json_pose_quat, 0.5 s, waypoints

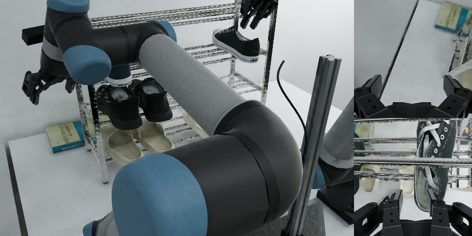R 408 -151 487, 33 18 -93, 9 -98 -16, 34. L 311 493 401, 46 18 -87, 36 -93 0, 85. Camera -544 555 787, 79 -37 -49, -42 -91 0
{"right": {"position": [0.408, -0.151, 0.487], "rotation": [0.088, -0.981, -0.030, -0.170], "gripper": 0.034}, "left": {"position": [0.311, 0.493, 0.401], "rotation": [0.049, -0.950, -0.176, -0.253], "gripper": 0.085}}

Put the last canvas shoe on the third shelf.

{"right": {"position": [0.375, -0.050, 0.444], "rotation": [0.091, -0.965, 0.211, -0.130]}}
